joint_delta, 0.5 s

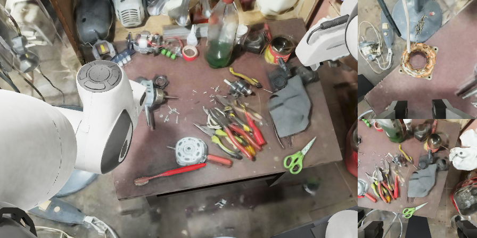R joints 0 -38 0 -158 0 119 45, 329 -311 305, -1 -1 -100, 0 -100 1, 78. L joints -13 8 -11 -150 8 158 -33, 395 126 103, 1 2 -100, 73 -69 0, 25. Camera 91 100 819, 39 -14 -91, -35 -94 0

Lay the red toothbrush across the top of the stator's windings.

L427478496470529501239508
